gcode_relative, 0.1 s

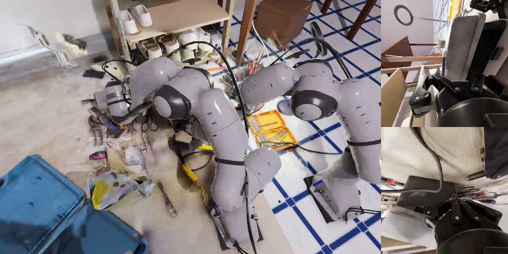R 471 371 66, 72 35 -60, -43 90 0, 0. L 612 400 185, 30 -92 -26, -7 25 -97, 89. Camera -261 474 1056, 57 -13 -81, -23 -97 0

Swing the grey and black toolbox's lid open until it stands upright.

T1 G91 G1 X0.0 Y0.0 Z0.0 A0.0 B0.0 C0.0 S0.2
T2 G91 G1 X1.2 Y-7.6 Z4.8 A3.5 B0.7 C-0.5 S88.4
